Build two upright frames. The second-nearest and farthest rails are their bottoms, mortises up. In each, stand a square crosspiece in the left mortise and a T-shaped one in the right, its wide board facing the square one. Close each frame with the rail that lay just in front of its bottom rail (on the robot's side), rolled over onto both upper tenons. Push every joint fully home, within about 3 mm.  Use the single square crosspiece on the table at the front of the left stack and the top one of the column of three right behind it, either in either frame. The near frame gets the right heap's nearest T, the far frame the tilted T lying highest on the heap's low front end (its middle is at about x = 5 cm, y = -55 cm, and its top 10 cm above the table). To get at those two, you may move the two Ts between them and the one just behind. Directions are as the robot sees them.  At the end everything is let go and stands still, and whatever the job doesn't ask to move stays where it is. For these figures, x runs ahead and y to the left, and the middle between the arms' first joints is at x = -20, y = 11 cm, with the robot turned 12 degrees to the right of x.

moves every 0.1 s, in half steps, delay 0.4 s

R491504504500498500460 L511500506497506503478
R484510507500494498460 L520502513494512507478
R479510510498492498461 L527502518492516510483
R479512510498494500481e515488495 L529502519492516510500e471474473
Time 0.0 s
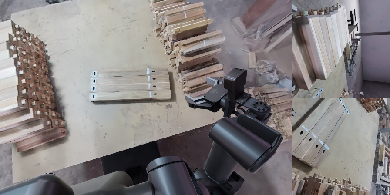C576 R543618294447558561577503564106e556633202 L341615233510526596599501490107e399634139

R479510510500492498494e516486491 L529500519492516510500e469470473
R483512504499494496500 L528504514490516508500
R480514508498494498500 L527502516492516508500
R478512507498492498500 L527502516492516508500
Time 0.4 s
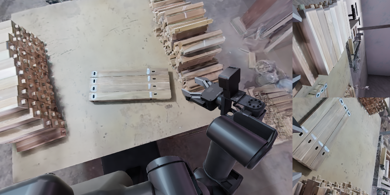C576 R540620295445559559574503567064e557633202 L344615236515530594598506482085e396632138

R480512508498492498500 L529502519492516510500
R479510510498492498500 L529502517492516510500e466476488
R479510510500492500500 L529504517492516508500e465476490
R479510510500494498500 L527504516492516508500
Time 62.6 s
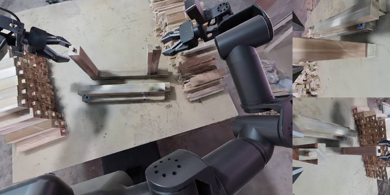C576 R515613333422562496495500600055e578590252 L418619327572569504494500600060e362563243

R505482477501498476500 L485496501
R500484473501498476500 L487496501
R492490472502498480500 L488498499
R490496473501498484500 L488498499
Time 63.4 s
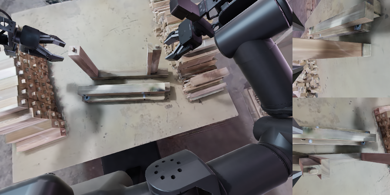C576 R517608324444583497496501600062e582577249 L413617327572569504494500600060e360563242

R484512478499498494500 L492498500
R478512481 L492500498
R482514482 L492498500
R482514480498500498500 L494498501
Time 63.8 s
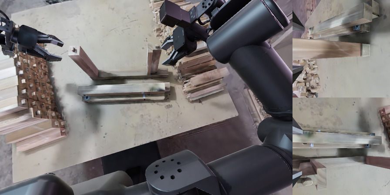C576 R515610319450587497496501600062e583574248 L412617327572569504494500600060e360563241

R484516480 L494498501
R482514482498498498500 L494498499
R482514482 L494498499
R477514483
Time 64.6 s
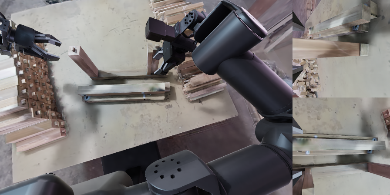C576 R507616312453588496495503600062e582576249 L410616327572569505493500600060e359563241

R481518484
R478518487
R478518487
R478516487
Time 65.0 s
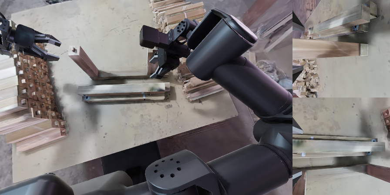C576 R504619309453588496495502600062e582578249 L410616327572570504494500600060e359563241

R480516487
R480516489500498502500
R478516489
R479518491
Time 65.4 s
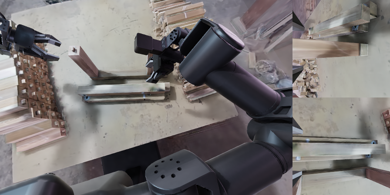C576 R500623307453588495495503600062e581581250 L410616327572570504494500600060e359563241

R477518491
R477518493 Le504490501
R477518493502498502500 Le504490501
R479518493
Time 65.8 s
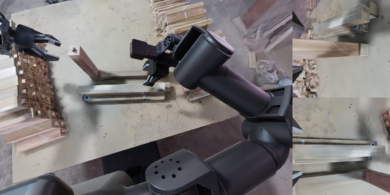C576 R496627305453588495495503600062e580585251 L410616327572570504494500600060e359563241

R481520494
R479522493500500502500
R479520495
R479522495499498504500
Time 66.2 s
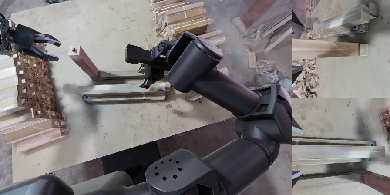C576 R492631304452588495495502600062e578589253 L409616327572570504494500600060e360562241

R479522495e487530501
R482522498
R479522493500500502500
R480520498
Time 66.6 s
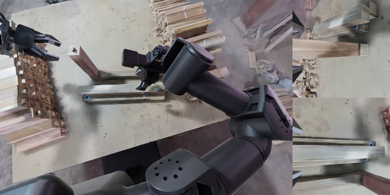C576 R488635303451587495495502600062e576593254 L409616327572570504494500600060e360562241

R480522498501500504500
R480520500
R484520499
R484518499
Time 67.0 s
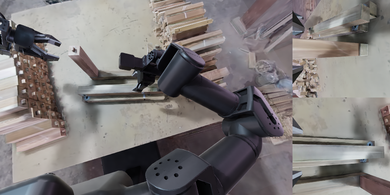C576 R484640303450586496494502600062e573598255 L409616327572570504494500600060e360562241

R485514501502500502500
R485512501
R490512500
R490512500
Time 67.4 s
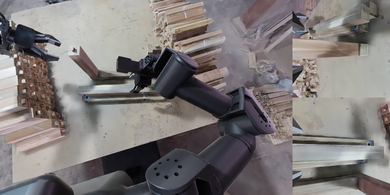C576 R480644303448586496495501600062e572602255 L409616327572570504494500600060e360562241

R491506502
R492506500500500502500
R491506502
R492508500
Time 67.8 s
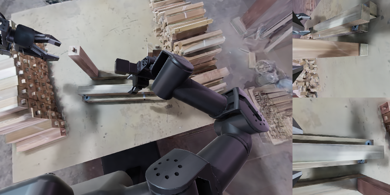C576 R478647303448585496495501600062e570604255 L409616327572570505494500600060e360562241

R492506500502498502500
R494504501
R496506499
R496504499
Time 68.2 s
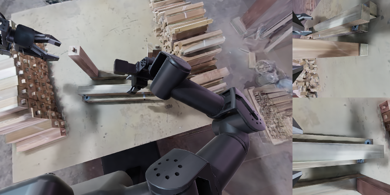C576 R476649303447585496495501600062e569605255 L409616327572570505494500600060e360562241

R496504499
R496504501
R496504501
R496502501
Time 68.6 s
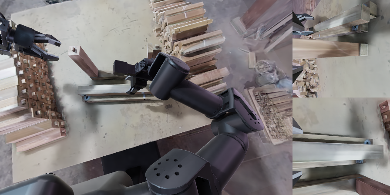C576 R475649303446584497494500600062e569606255 L409616327572570505494500600060e360562241

R496500501
R495500503
R495502503
R496502501
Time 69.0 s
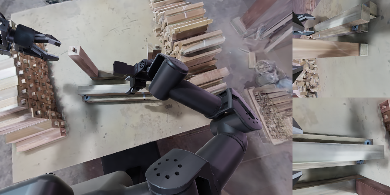C576 R475651303446584496494501600062e568607255 L409616327572570505494500600060e360562241

R496502501
R496502501502500502500
R496502501
hold
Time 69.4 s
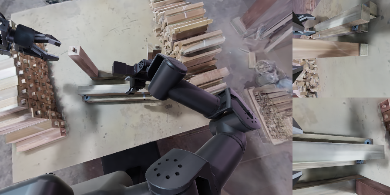C576 R474651303446584496494500600062e568608255 L409616327572570505494500600060e360562241

hold
hold
hold
hold
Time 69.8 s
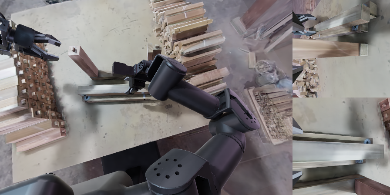C576 R474652303446584497494500600062e568608255 L409616327572570505494500600060e360562241

R492508498
R488516499
R486520499
R487518501
R485518501
R485520503
R485520501
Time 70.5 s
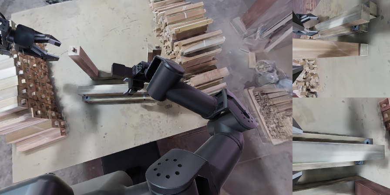C576 R472654303445584497494500600062e566610255 L409616327572570505494500600060e360562241

R487518501
R485518501
R485518501
R485518501
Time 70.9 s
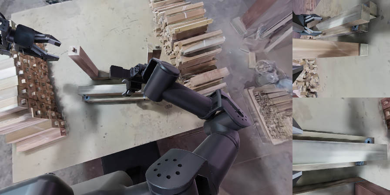C576 R469658302445584497494500600062e564612256 L409616327572570505494500600060e360562241

R487518501
R491510502
R498502502500500500460
R499498504502500500460
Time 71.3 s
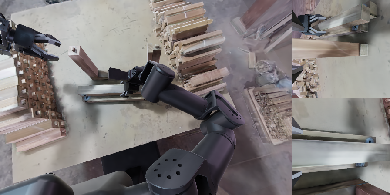C576 R466663302445584497494500600062e562614256 L409616327572570505494500600060e360562241

R499498504502500500460
R500498502500500500460
R500498502500500500460
R500498502500500500460
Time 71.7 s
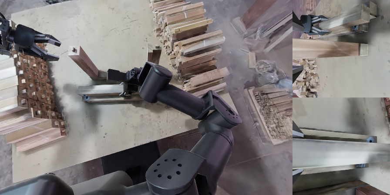C576 R465665302445584497494500600048e561616256 L409616327572570505494500600060e360562241

hold
hold
R500478500
R500458500
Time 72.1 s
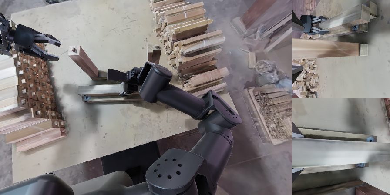C576 R465665302445584497494500600045e561615256 L409616327572570505494500600060e360562241

R497444503
R499442506
R499462504
R497482503
R500496500
R500496500
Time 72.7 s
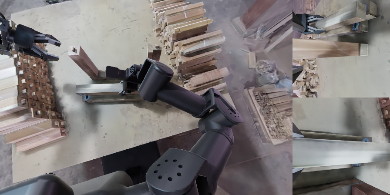C576 R465658302446584496495501600045e561614258 L409616327572570505494500600060e360562241

R500496500
R500496500
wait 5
R501486504516502503490
R502472509531502507490
R505470505537502508490
R505472503535502508490
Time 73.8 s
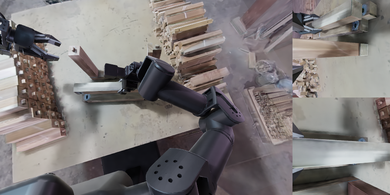C576 R465655302445584497494500600045e561613258 L409616327572570505494500600060e360562241

R505472503535502508490
R507472508537502508490
R507474506535502508490
R507474504535502508490
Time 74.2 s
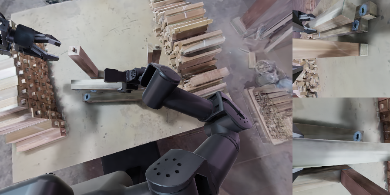C576 R465649305441579515496478598045e566612253 L409616327572570505494500600060e360562241

R507472506535502508490
R507472506535502508490
R507472506535502508490e521492462
R505474503535502508490e518494463
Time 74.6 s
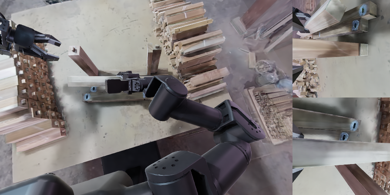C576 R466641307437568536500453588045e572610246 L409616327572570505494500600060e360562241

R507472506536504506490
R507470506534504505490
R507464508536502504490
R508464508536502502490
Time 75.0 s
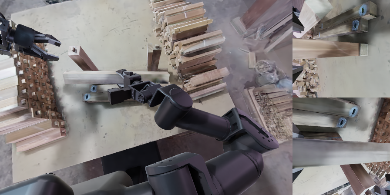C576 R467634309433552554504431572045e577606239 L409616327572570505494500600060e360562241

R510460510535502498490
R508456510536502496490
R510448512538504496490e504494499
R512450513536504494490e502496498
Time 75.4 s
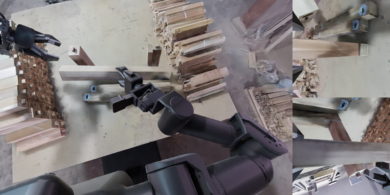C576 R468626311433534566508415552045e580603235 L409616327572570505494500600060e360562241

R512446513536506494490
R511444515537506492490
R508448518530504492490
R509452524526504495490
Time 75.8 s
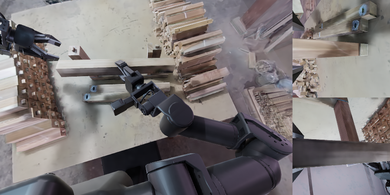C576 R470617313435517574506404528045e582600235 L409616327572570505494500600060e360562241

R508464528519504498490
R506474528513504499490
R504480528506502499490
R504482528
